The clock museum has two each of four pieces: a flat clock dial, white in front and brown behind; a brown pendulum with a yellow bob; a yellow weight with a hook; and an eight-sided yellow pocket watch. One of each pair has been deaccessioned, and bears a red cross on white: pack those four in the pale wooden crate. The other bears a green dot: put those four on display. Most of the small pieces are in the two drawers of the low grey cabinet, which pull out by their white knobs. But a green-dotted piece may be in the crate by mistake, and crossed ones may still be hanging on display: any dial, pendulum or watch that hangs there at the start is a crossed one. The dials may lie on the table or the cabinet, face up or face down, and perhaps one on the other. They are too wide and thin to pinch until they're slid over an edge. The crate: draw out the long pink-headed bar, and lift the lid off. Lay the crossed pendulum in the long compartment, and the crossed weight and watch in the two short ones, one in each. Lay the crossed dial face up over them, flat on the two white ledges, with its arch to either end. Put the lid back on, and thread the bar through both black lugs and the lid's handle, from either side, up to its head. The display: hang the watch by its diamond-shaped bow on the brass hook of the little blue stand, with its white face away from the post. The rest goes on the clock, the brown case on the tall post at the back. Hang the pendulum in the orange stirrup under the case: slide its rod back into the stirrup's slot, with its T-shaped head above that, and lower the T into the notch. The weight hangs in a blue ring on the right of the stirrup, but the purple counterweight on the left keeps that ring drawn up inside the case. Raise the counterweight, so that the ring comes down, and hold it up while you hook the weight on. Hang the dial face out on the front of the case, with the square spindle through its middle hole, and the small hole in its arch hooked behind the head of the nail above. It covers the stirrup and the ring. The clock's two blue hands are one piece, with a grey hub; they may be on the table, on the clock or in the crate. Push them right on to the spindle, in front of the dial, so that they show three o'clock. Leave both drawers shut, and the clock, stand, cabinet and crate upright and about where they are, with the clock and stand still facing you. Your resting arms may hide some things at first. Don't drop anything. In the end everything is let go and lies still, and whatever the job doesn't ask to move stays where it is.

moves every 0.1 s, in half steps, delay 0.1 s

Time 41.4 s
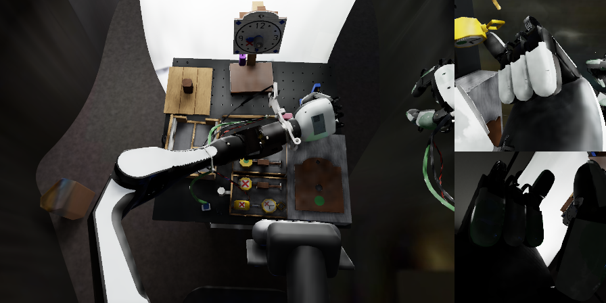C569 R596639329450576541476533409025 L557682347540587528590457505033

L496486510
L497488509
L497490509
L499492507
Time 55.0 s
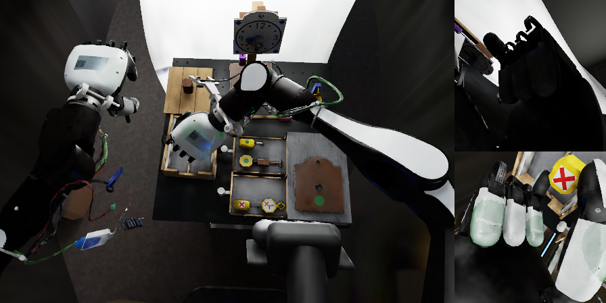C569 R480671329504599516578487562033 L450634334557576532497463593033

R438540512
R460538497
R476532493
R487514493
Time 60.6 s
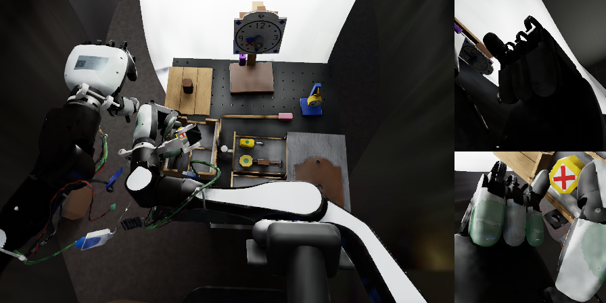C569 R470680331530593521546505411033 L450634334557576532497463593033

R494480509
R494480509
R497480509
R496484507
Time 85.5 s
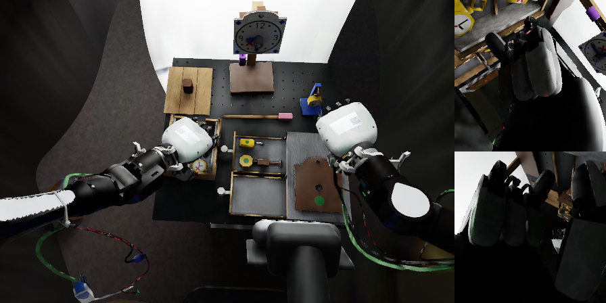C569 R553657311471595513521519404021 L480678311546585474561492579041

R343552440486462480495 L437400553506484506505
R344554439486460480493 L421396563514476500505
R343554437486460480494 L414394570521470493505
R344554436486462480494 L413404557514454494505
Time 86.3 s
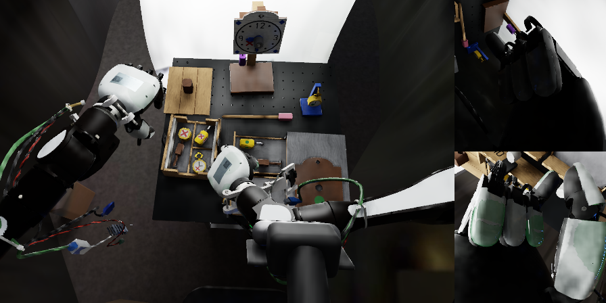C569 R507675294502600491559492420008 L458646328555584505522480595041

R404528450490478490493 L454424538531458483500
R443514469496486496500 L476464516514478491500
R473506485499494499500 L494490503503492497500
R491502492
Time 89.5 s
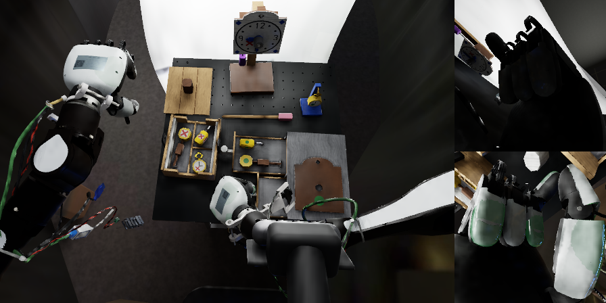C569 R513689285508599488570486430000 L450634334557576532496463593042

R565502502
R559502502
R551502502
R542502503
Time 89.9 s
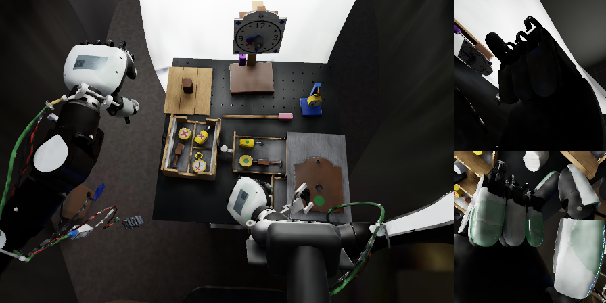C569 R522689284508599488569485429000 L450634334557576532496463593042

R535502501
R531502503
R528502503
R524502501
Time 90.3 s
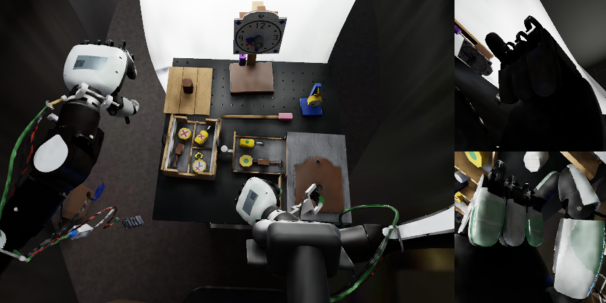C569 R527689284508599487569485429000 L450634334557576532496463593042

R524500501
R524500501499500499500
R518500501
R514500503
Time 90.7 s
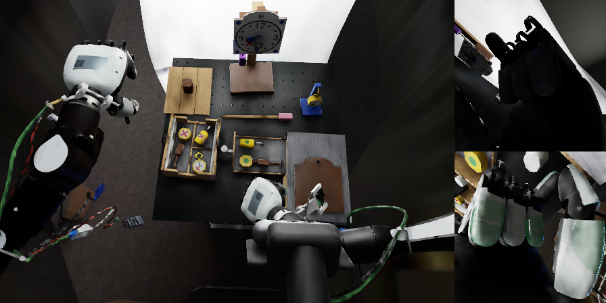C569 R529689284509599487569485430000 L450634334557576532496463593042

R509500503
R507500501
R507500501
R506500503
R506500503
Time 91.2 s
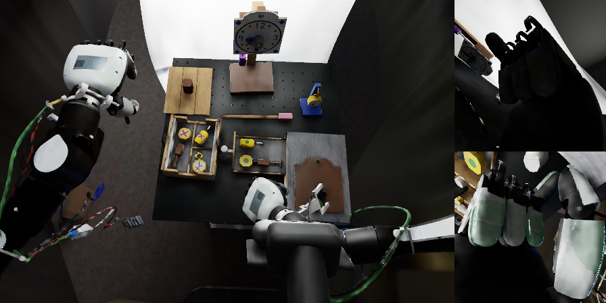C569 R530689284508599486569484430000 L450634334557576532496463593042

R506500503
R506500503
R506500503
R504500501
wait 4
R493486504501504499500 L527502513504518516500
R483472509 L555504527509534534500
R494446523504510507500 L591510539512552548500
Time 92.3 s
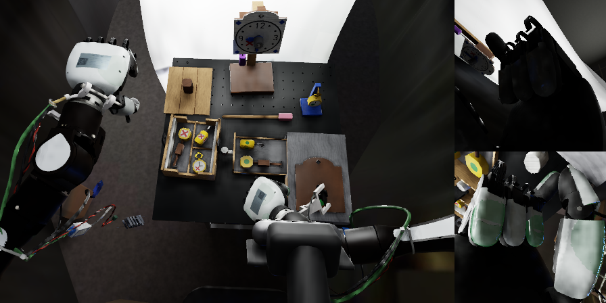C569 R531688284510598485567482428000 L452633336553579531504461592042

R507428532509514517500 L612512549514560554500
R546422548513522527500 L625514553516560555500
R578424560516530532500 L632514554519556555500
R608424573517538531500 L639514556523570554496
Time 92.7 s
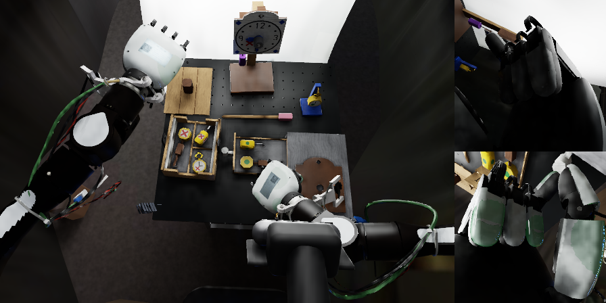C569 R535677290497599489559493420000 L469634345529592527550461578042

R621424577520540528500 L643514554523588551500
R622424576520540528500 L640518554527572552500
R621426571519540527500 L635520557533548549500
R621426571517540528500 L643522554536546546500
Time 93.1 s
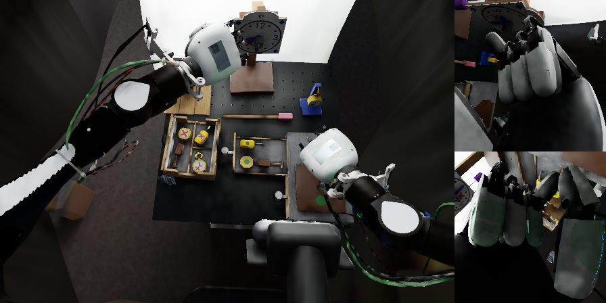C569 R554664303475597502535512407000 L491635356507592538589477539042

R616426570517538528500 L653522550534554548500
R614428570517538528500 L625522539524544535500
R609428569517538531500 L595518529517532525500
R601428566517536531500 L552516512507518513500
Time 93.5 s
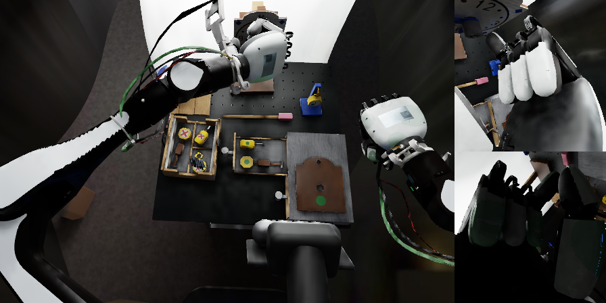C569 R577652316460589521505525403000 L513636366496581559600499508042

R595430566519534532500 L521512504500506506500
R567444555514526528500 L504510501
R544458541511516520500 L499506501
R507474524507504513500 L496504501
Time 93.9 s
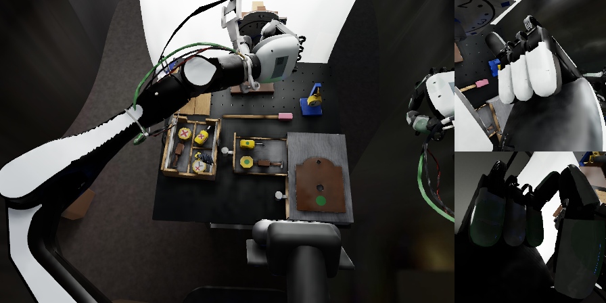C569 R596641327454579540476532408000 L518637367496579561600503503042

R486486511503496506500 L496506501
R477492506503492503500 L499504501
R475494506504492504500 L497504500
R476496504501492501500
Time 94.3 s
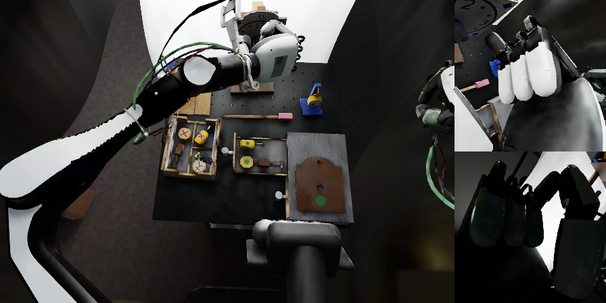C569 R599639329452576543472533410000 L518637367496579561600503504042

R479498502500492500500
R480496503503494503500
R489498503
R496502501
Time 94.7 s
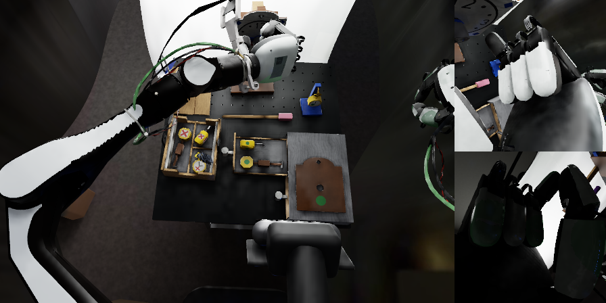C569 R596639329450576542474533409000 L517638367495580560600503504042

hold
hold
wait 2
L500508506
L499516513497500500500
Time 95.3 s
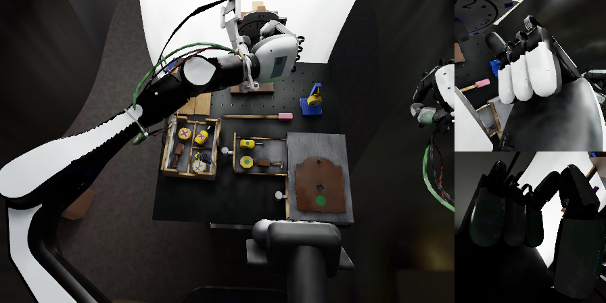C569 R596639329450576542475534409000 L517638367496579561600503503042

L497514511
L499512510
L500512508
L499514510499500501500
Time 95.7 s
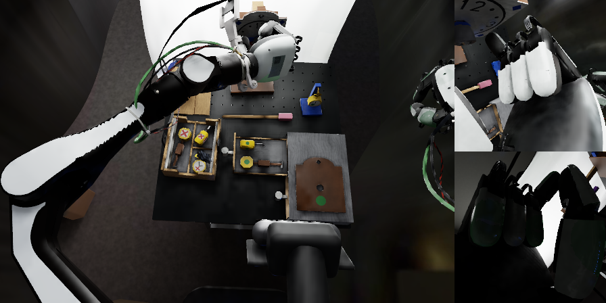C569 R596639329450576542475534409000 L517640369495580560600503504042

L499514510
L500508508
L500510508497500500500
L500510508
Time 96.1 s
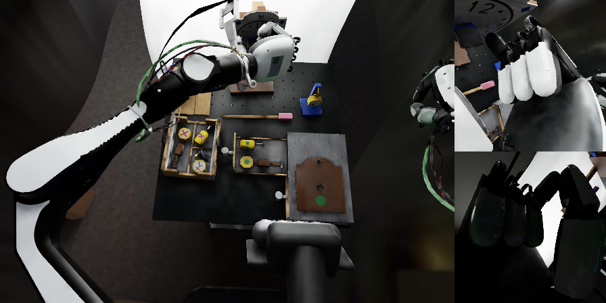C569 R596639329450576542475534409000 L517643370495581559600504504042

L499508507499500501460
L500502503499500501460
L503500500500500500476
L501498501499500499484
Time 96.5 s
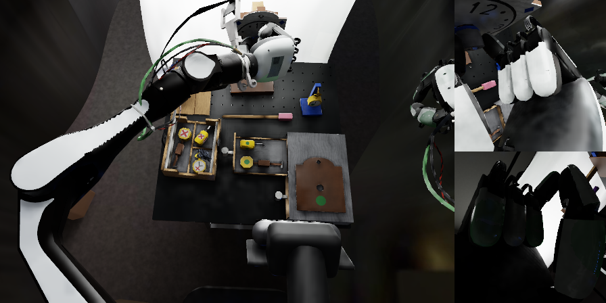C569 R596639329450576542475534409000 L517644371494581558600505503021

L499498501500500500484
L499498501501500499484
hold
hold
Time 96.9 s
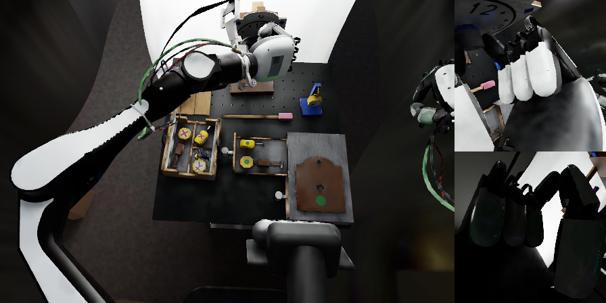C569 R596639329450576542475534409000 L517644371495581558600504503021

hold
hold
L500500492
L501500482
L500500469
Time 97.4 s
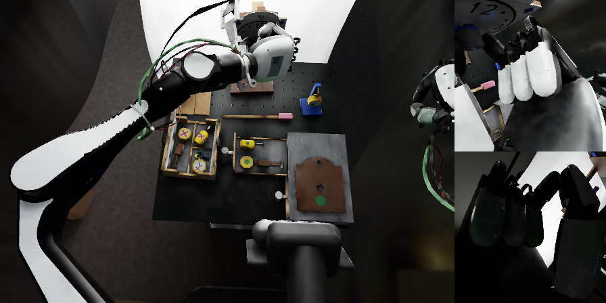C569 R596639329450576542475534409000 L517644370495581558600504503021

L500500463
L508506458490496493490
L520512455482490487490
L542526449464480476490
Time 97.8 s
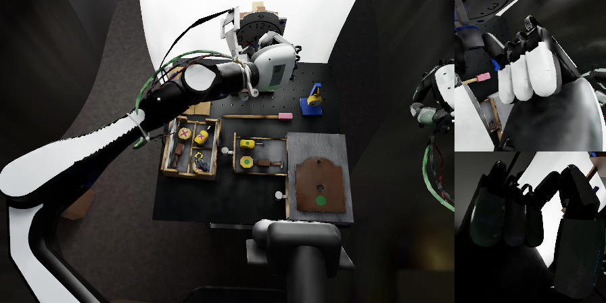C569 R596639329450576542475534409000 L518645364496584554600501506020

L562536443452474466490
L577540442442482462490
L587542440436494462490
L584544443440474464490
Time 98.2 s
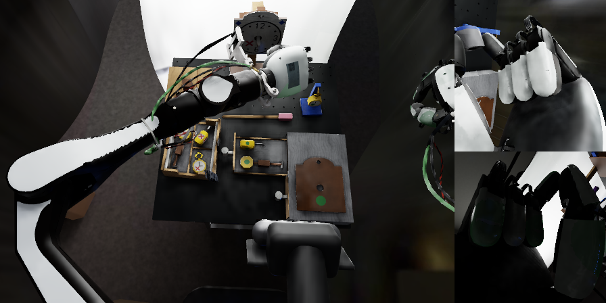C569 R596639329450576542475534409000 L528652353513597519596483524020

L575546450446446466490
L575550444445446468490
L584550432443460466490
L583550433443462466490
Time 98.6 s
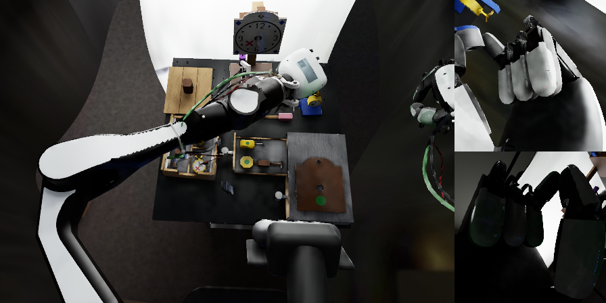C569 R596639329450576542475534409000 L541661344538591487575477562020

L579550437443460466490
L576552440446460469490
L572554442449460472490
L555556456463472480490
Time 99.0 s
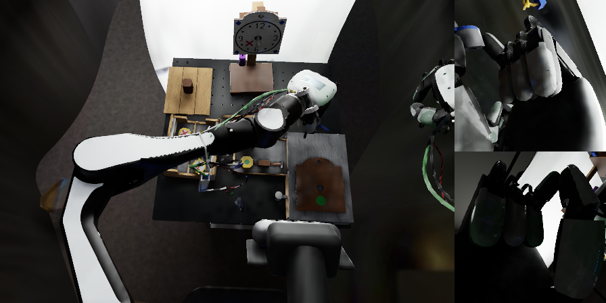C569 R596639329450576542475534409000 L555670332566568469549492587020

L538560467477484489490
L520548483490492496490
L508534491
L501516499
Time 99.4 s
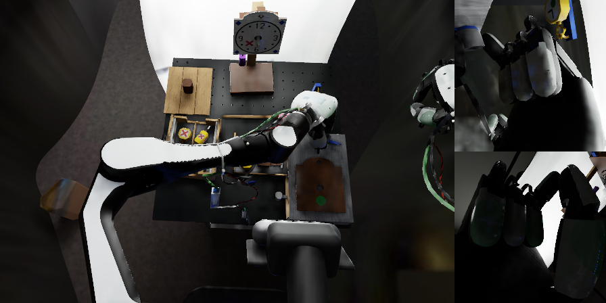C569 R596639329450576542475534409000 L561679327575557467539502592020

L500506500
hold
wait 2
R486484514497498500514 L500500500500500500518
R472468528496498499506 L500500500500500500518
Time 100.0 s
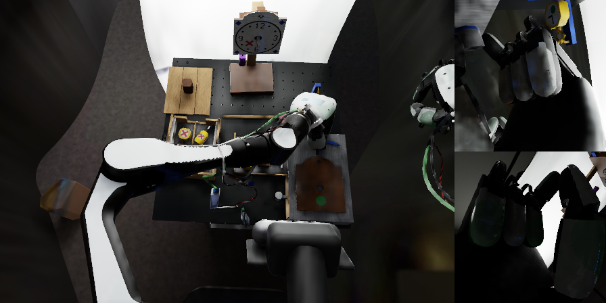C569 R596639329452578541476533409000 L561680327575558468538502592020

R437436556499496507500 L500500500500500500515
R417420573499492504500 L500500500500500500509
R399406586499488504506 L500500500500500500507
R390402588499488501506 L500500500500500500506
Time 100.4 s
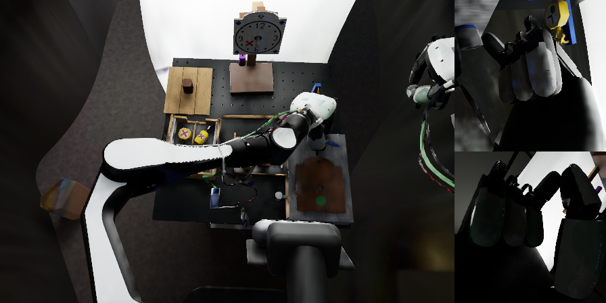C569 R590630338454581537477529407001 L561680327575558468538502592027

R385402588496486499506 L494482503500500500505
R383408587494486494506 L489462506500500500505
R375416584494486494509 L465444507504498501505
R369422581496484493508 L442430513507494501500
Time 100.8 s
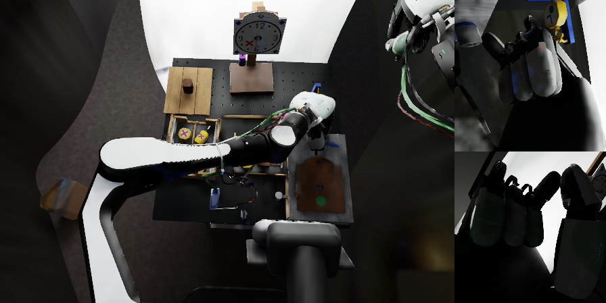C569 R575616353453583530482525405002 L559678327574559467538503592028

R360438576493484493511 L407432515511488503500
R353452572491484492510 L377438519516484504500
R348478560490484490512 L359444518517480508500
R342498552490482490510 L353444518517478508500
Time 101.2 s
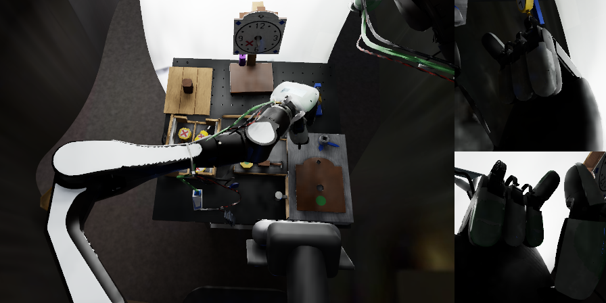C569 R555607367455586522489520403009 L544668327574563476533498594029

R340524539489482489512 L354444516517480508500
R500500500500500500510 L500500500500500500500
R500500500500500500508 L500500500500500500500
R509508508501498504506 L511498489
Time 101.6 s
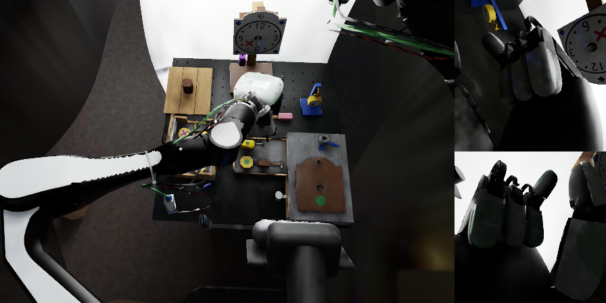C569 R548605369460590519489516402017 L528662330573567487525492597029

R513506504499500501505 L496492487
R510502499499500501505 L493496501
R506500500499500501505 L497496503
R504500501
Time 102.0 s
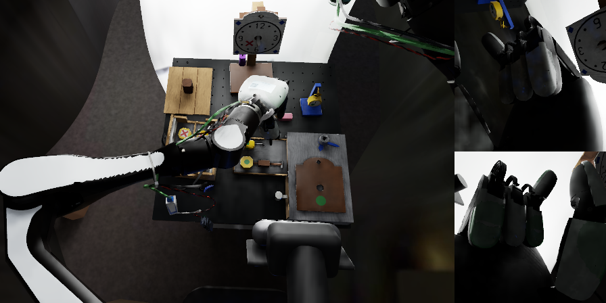C569 R549606369459589518490515402018 L529662329573567485527493596029

R504500501
R506500500
R504500501
R489504492500502500509 L465486502504496501500
R476510482500502500509 L428472505510490504500
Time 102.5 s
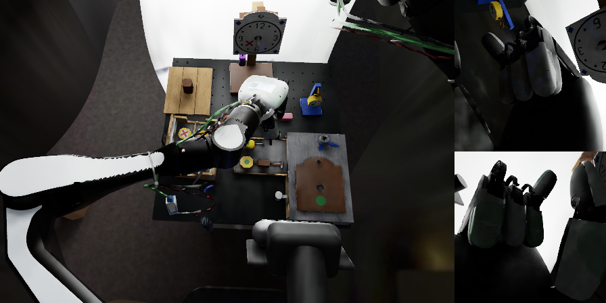C569 R549606369458589518489515402019 L528662328572567485527492596029

R462514473500498497508 L386458511514484506500
R449516469500496497506 L360450516516480507500
R439512485499494496505 L346446519517478508500
R434508499497492492505 L342444518517476508500
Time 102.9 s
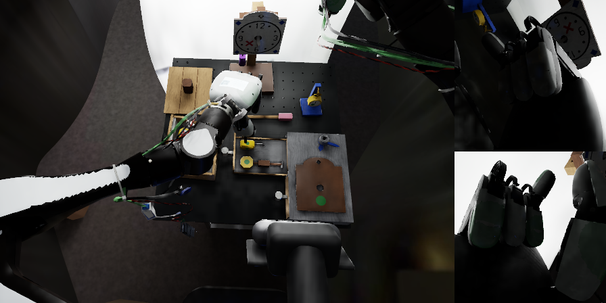C569 R544608366458589518488515402023 L510655329570571496521485597029

R407516523494488489500 L343444514517476508500
R383524539491484483500 L345444512517476506500
R366546542491480483500 L345446512517476506500
R355562539490480485500 L343446511517476508500
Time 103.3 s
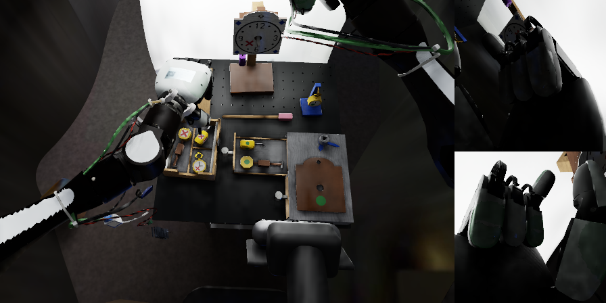C569 R532612371466593513495512401023 L484646332566575512510475596029

R380560525491484489500 L345446512517476506500
R404550512496488493500 L349446511517476503500
R439526502499492496500 L376460506513482504500
R470508499 L402470505510484501500
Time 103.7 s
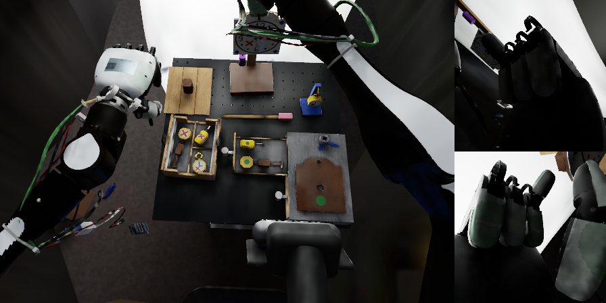C569 R514622377471596506504507400024 L459636334558576527502465594029

R487500499 L448482502506490497500
R493500499 L480492500
R496500499 L496498501
R496500499 L500498500
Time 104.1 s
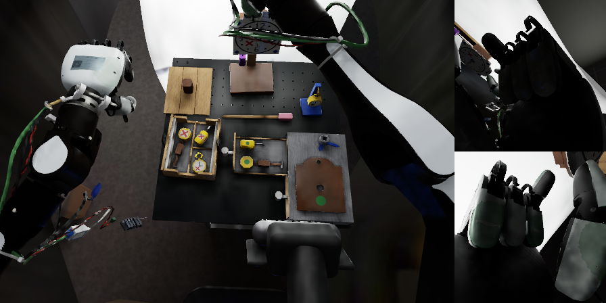C569 R513623377472596505505507400024 L449634334557575533496462593029

hold
hold
hold
hold
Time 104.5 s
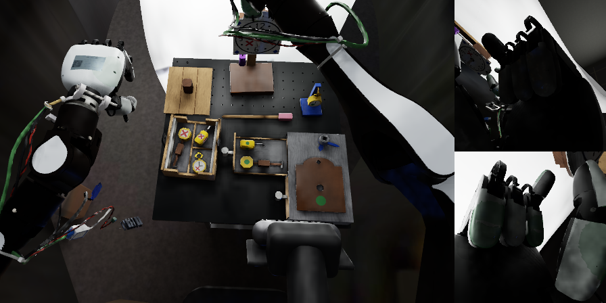C569 R513623377472596506505507400024 L449633334557575533496462593029

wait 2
R496510499500498500500
R493520499500498503500
R496526499
R500528500
R507524501500498500500
R509518503
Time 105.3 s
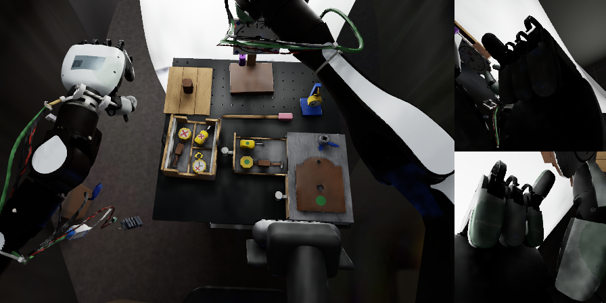C569 R510626376470595505507507400024 L449633334557575533496462593029

R506516503
R506516503
R504512501500502500474
R504508501500502500474
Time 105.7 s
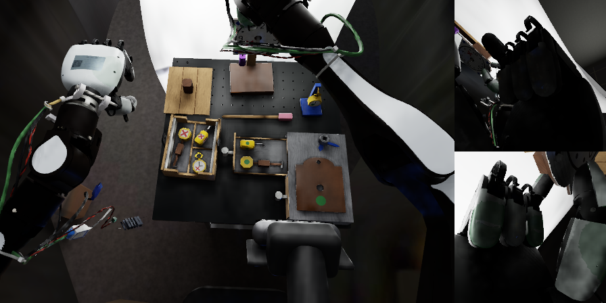C569 R511629376470595505507508401020 L449633334557575533496462593029

R504502501500500500486
hold
R504502501
R504502501
R503500500
R503498500
R503496500
R503496500
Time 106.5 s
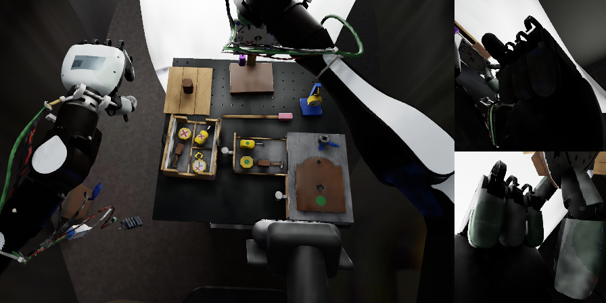C569 R511629377470595505507508401004 L449633334557575533496462593029

R503496500
R503496500
R503496500
hold
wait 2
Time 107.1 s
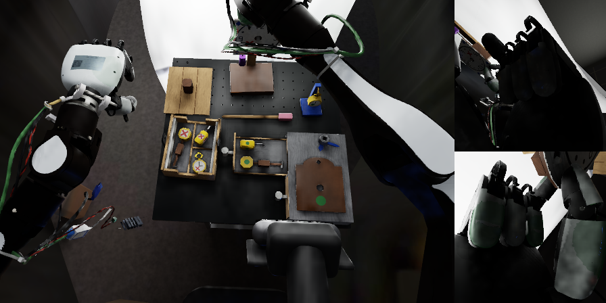C569 R511629376470595505507507401004 L449633334557575533496462593029

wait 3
R497498500
R496498499
R494498494
R496498493
R494498489
R500500500
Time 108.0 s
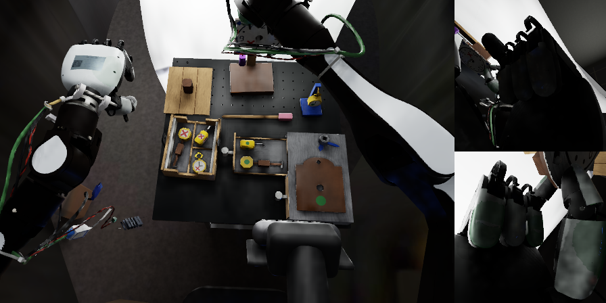C569 R511629376471595506507508401004 L449633334557575533496462593029

R500500500
hold
R497500497
hold
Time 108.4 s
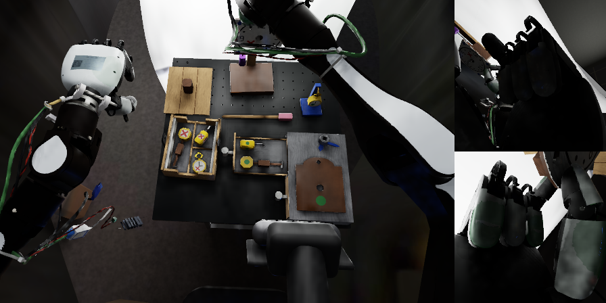C569 R511629376470595505507508401004 L449633334557575533496462593029

R494500494
R494498492
R494498492
R494500492500502500499
R494500492
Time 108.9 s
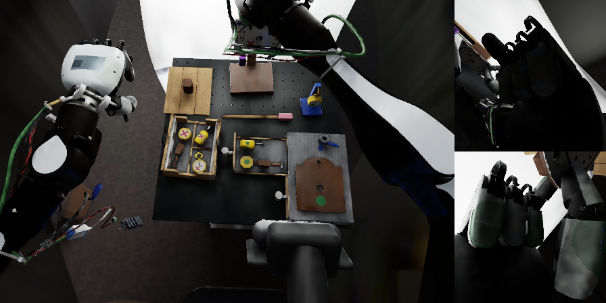C569 R511628376471595506506508401004 L449633334557575533496462593029

R496502493
R497504494
R499504496
R499502496
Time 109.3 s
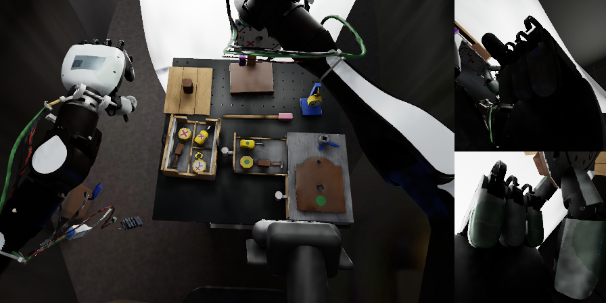C569 R511628375471595507506509401004 L449633334557575533496462593029

R499500496
R499500496
R496498496
R496498496
R496498496
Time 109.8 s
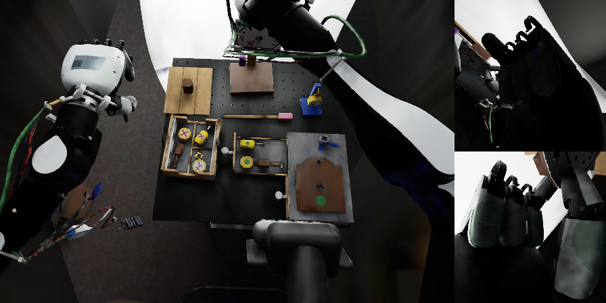C569 R511628375470595507506509401004 L449633334557575533496462593029

R496498496
R496498496
R497498497
R496498499
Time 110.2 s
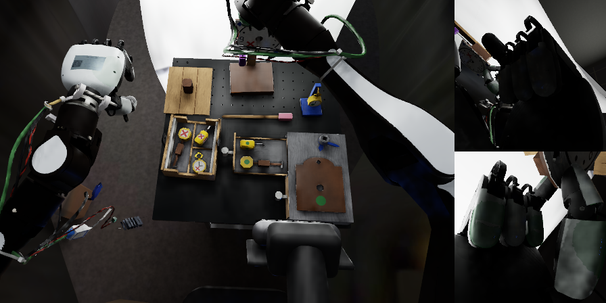C569 R511628375470595506505508400004 L449633334557575533496462593029

hold
hold
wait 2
R497500494
R497500492
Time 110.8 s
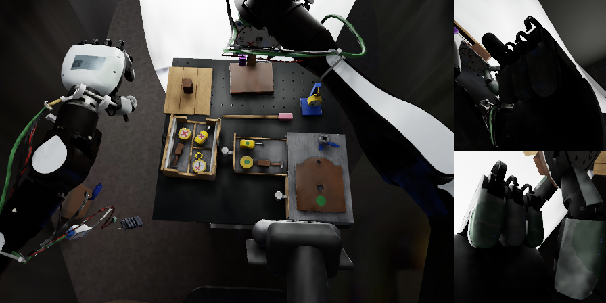C569 R511628375471595506505508400004 L449633334557575533496462593029

R499502487
R499504487
R500504489
R500504492
